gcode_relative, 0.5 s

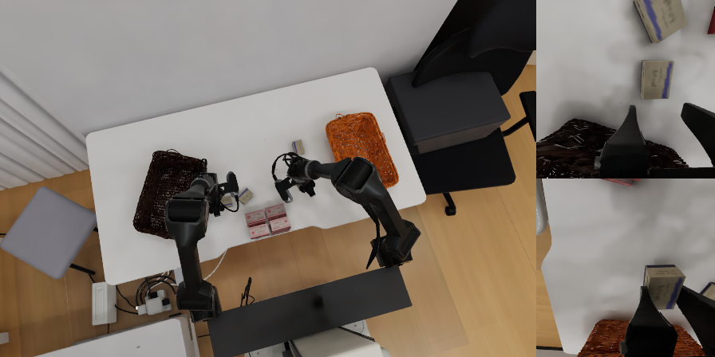R 304 -119 65, 6 -20 -98, 97 24 1, 35. L 320 203 58, -1 1 -100, -100 1 1, 59. Camera -56 113 1428, 28 -8 -96, -26 -97 0

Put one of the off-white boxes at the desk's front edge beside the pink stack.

T1 G91 G1 X-95.9 Y-38.6 Z5.6 A0.2 B0.7 C-10.9 S0.0
T2 G91 G1 X0.0 Y0.0 Z0.0 A0.0 B0.0 C0.0 S59.5
